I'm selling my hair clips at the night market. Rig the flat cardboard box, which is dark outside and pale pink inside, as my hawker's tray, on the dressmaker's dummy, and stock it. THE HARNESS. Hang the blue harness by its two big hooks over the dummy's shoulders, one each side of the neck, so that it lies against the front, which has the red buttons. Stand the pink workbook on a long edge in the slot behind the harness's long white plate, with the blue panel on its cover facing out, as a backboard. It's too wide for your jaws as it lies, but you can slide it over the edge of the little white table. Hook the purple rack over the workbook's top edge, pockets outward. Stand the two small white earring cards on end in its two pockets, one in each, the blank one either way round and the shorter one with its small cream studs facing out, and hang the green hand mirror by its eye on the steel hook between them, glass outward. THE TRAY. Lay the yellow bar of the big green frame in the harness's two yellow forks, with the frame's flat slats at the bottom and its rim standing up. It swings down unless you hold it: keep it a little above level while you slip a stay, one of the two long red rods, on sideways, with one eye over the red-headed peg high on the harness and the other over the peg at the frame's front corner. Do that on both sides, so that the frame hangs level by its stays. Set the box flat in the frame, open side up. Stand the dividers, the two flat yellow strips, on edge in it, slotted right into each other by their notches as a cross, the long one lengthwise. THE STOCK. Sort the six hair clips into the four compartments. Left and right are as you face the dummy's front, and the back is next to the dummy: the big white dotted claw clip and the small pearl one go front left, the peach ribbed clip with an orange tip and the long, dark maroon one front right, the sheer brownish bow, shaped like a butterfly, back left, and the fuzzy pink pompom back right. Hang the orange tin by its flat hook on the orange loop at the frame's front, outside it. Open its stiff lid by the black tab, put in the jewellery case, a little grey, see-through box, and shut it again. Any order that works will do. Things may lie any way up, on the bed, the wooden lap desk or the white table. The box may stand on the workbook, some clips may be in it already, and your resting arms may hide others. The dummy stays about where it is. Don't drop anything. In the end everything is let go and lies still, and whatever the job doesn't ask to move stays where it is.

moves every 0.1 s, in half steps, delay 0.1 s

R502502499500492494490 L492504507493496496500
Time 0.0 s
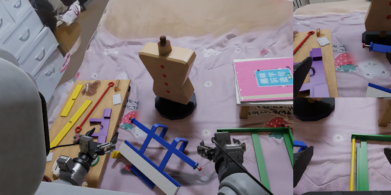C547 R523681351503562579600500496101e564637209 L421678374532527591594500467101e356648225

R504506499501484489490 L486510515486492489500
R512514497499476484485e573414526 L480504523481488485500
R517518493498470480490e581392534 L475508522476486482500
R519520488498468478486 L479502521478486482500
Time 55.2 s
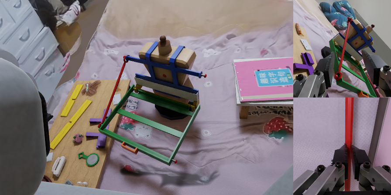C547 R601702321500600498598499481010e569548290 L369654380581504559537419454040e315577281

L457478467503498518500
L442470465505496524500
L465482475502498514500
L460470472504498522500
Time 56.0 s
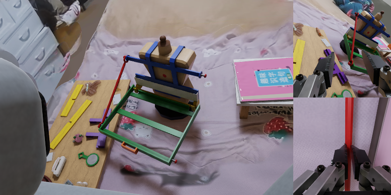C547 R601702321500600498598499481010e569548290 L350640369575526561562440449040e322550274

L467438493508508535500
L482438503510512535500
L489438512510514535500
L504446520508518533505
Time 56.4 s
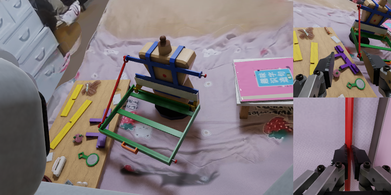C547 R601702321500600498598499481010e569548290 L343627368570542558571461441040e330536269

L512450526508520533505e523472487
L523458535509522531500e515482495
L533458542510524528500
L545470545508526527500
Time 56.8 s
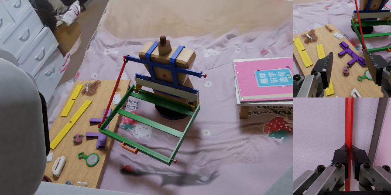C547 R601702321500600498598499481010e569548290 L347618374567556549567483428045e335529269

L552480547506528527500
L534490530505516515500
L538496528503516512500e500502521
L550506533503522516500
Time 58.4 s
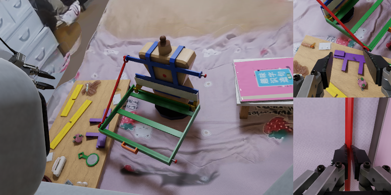C547 R601702321500600498598499481010e569548290 L388628396564576514516505401045e344531303

L539526511499514502500
L550534512501518502500e514520546
L561542509499520502500e520524553
L540526507498512501500
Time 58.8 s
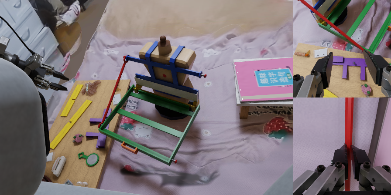C547 R601702321500600498598499481010e569548290 L396634397564577508506505400045e347533311

L538528508500514500500
L548538507501518502500
L559546503499520502500
L538530503498512501500
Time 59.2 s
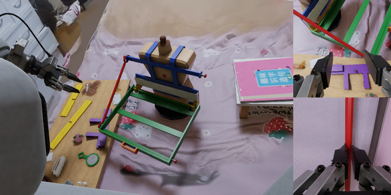C547 R601702321500600498598499481010e569548290 L406641398564577500495504400045e352537320

L536532502498512501500
L546538501498516499500
L557546496498520499500
L535532498498512501500
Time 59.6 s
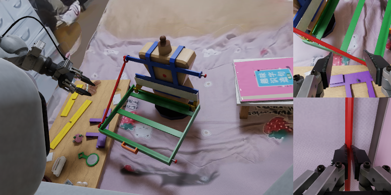C547 R601702321500600498598499481010e569548290 L417649398563577491482503402045e358541329

L534534496498512501500
L544540495499516498500e517538535
L555550490497518497500e521548542
L538530495497512497500
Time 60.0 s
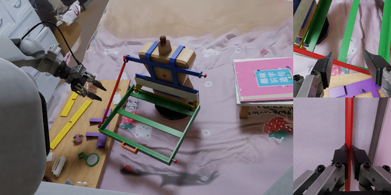C547 R601702321500600498598499481010e569548290 L424656397562576484473502404045e363546335

L536532494498512499500
L545540491497516497500
L556550484494518495500
L533534492497510497500e508540521
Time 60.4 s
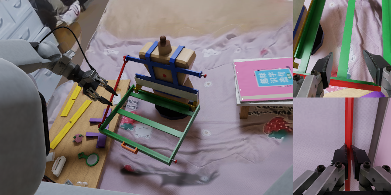C547 R601702321500600498598499481010e569548290 L435664394562574474462500408045e368554342

L531530491499510496500e503540516
L536530489498512494500
L539534484497514497500
L530528489498510499500
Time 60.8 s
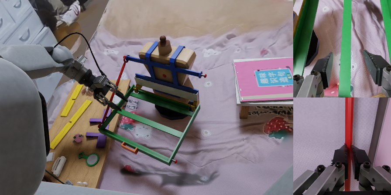C547 R601702321500600498598499481010e569548290 L440670392561572469455500411045e371561346

L518518497499506498500e498530509
L513514496499504498500e492530507
L516512497499504496500
L515512495
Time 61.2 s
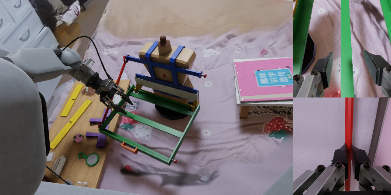C547 R601702321500600498598499481010e569548290 L444674390561571465451499413045e373566348

L512510497498504499500
L510508497
L510510499499504498500e495522504
L510510499e492524502
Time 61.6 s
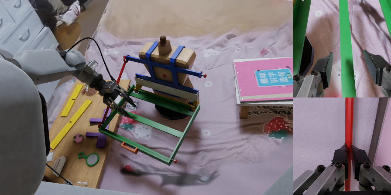C547 R601702321500600498598499481010e569548290 L447676389560571462447499415045e374570349

L508506500
L502502501
hold
hold
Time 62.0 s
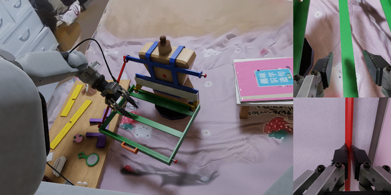C547 R601702321500600498598499481010e569548290 L448677389560570462447499415045e374572350

hold
L512520492
L525538484502502499500
L528542475
L522534477
L511520486e492518500
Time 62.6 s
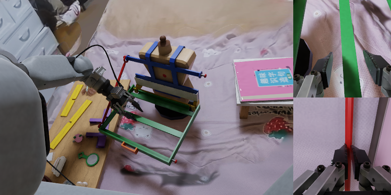C547 R601702321500600498598499481010e569548290 L453684386561570463447500415045e376575350

L511518488e489520499
L518514490
L517516489
L510508493500500500460
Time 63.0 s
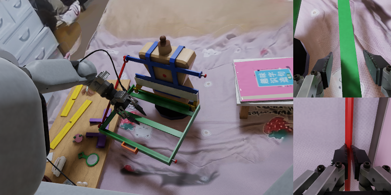C547 R601702321500600498598499481010e569548290 L455687384560570462447500415045e375577351

L503502497500500500460
L502500499500502500467
L500500500500502500477
L500500500500500500477
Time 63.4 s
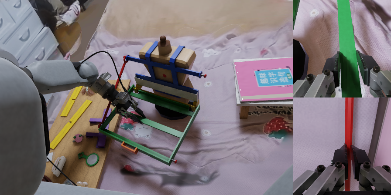C547 R601702321500600498598499481010e569548290 L456688384560570462447500415024e376578351

L500500500500500500477
L500490500495500504490
L500482500488500508490
L501478502486502510490
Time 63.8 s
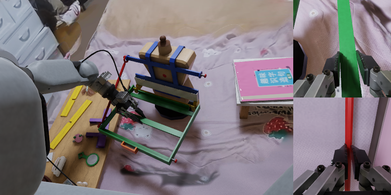C547 R601702321500600498598499481010e569548290 L456687383559570460447496415024e376578351

L501480502488502510490
L501490502493500504490e507506502
hold
hold
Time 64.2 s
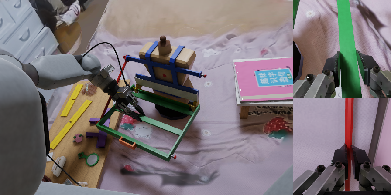C547 R601702321500600498598499481010e569548290 L456684383556570455447488416024e379578352

hold
hold
R478490511507500508491
R458482519511500517491
R445474525515500523491
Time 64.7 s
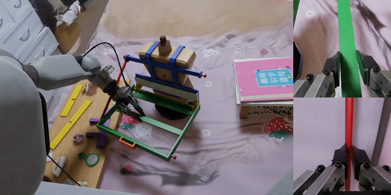C547 R598701323496600501598504481010e569547289 L456684383556570455447488416024e379579352

R441470526515498523491
R449474524514498519491
R449474524514500521491
R440474524516500525491
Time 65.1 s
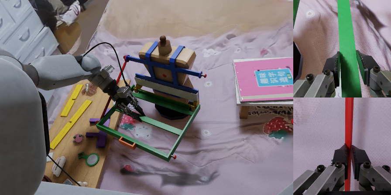C547 R587696328480597512596522484010e572545282 L456684383556570455447488416024e379579352

R449476524514500521491
R447474524514500521491
R440470528515498523491
R447474524514498521491e520512463
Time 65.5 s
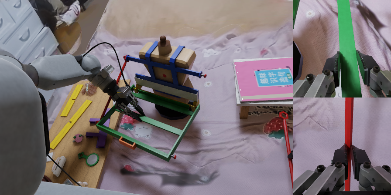C547 R575691332465591521591539487010e575546276 L456684383556570455447488416024e379579352

R445474527514500521491e524516460
R440470528516500525491
R443472527514498521491
R447474526514500521491
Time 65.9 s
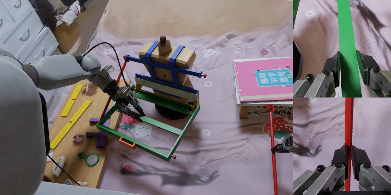C547 R564686337451582530584554492010e579549270 L456684383556570455447488416024e379579352

R438470529517500522491
R444474523514498521491
R442474521515498523491e521534473
R443474525515500523491e523540472
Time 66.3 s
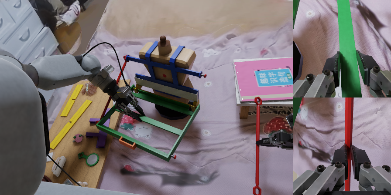C547 R551679343437568539574568500010e582554265 L456684383556570455447488416024e379579352

R446476522513500521491
R443474525514498521491
R439474526516498525491
R446476520513498521491
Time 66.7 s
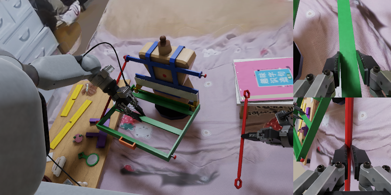C547 R541674347429554544563577508010e585560262 L456684383556570455447488416024e379579352

R448478522513500521491
R441472526516500525491e511544501
R445478518513498521491e510542505
R446478520513498521491
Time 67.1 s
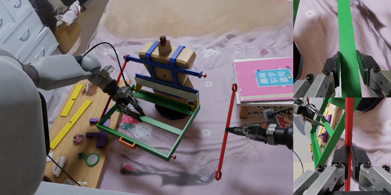C547 R529669352421537548550585516010e587568263 L456684383556570455447488416024e379579352

R441474526515500523491
R446480520512500519491
R452482514511498517491
R456484513511498516491
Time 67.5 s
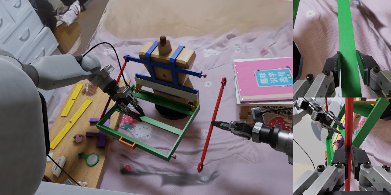C547 R518664357417520551537589525010e587574269 L456684383556570455447488416024e379579352

R466490512508498512491
R472490510505498511491
R478492511505500509491
R487496506504500505491
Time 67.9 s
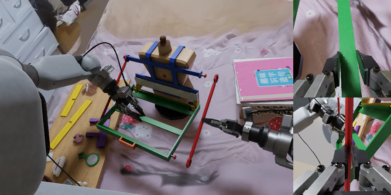C547 R512661359415509551529591531010e586578274 L456684383556570455447488416024e379579352

R489502505504500505491
R490502507504500505491
R485504505502500506491e500520506
R487502506504500505491e499520504
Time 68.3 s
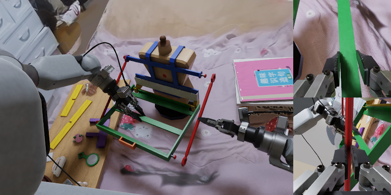C547 R509660360414505551525591533010e586581277 L456684383556570455447488416024e379579352

R487502506504500505491
R491502505
R497502503
hold
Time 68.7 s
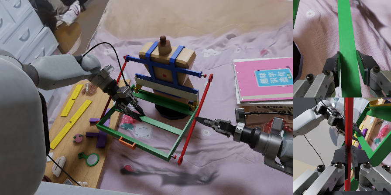C547 R507661361414501552522591535010e585584278 L456684383556570455447488416024e379579352

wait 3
R495498504
R490494507502500499491
R483494511
R481496512
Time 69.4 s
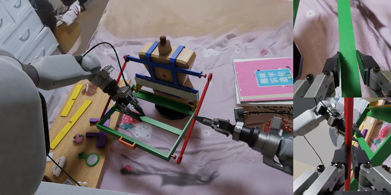C547 R506660362414501552523591535010e585584279 L456684383556570455447488416024e379579352

R487498506
R488502503
R487502506
R485500506e501508498
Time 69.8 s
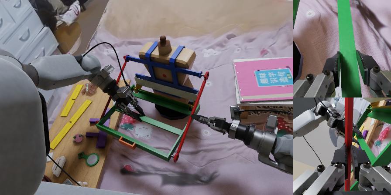C547 R503660364414501552523591536010e584584281 L456684383556570455447488416024e379579352

R487500506e501508496
R489500505
R487500506
R490500503
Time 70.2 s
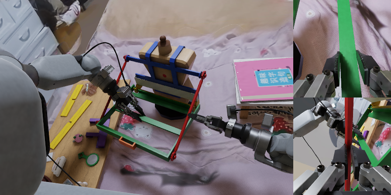C547 R501660366414501552523591536010e584585281 L456684383556570455447488416024e379579352

R496500499
hold
hold
R498500499500500500532
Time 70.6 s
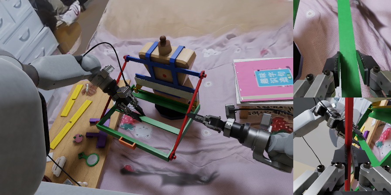C547 R500660366414501552523591536010e584585281 L456684383556570455447488416024e379579352

R498500499500500500532
R500500500500500500526
R500500500500500500509
hold
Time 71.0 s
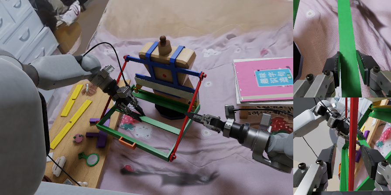C547 R500660365414501552522591536040e584585281 L456684383556570455447488416024e379579352

R501500502
R502502501
R502502501
R520500490
R534500482
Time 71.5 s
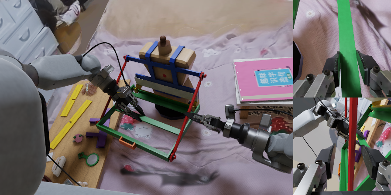C547 R501660364414501551522591536041e584585281 L456684383556570455447488416024e379579352

R531502487
R524500491
R524496489
R528500490
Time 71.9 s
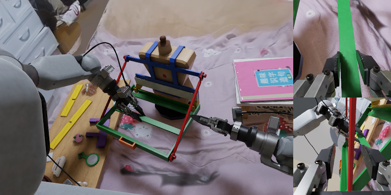C547 R506660361414501551522591536041e586585277 L456684383556570455447488416024e379579352

R521500492
R512500497e505504482 L500506500506500498490
R506498500e506506486 L500512500509500495490
R505500503 L499510498507500496490
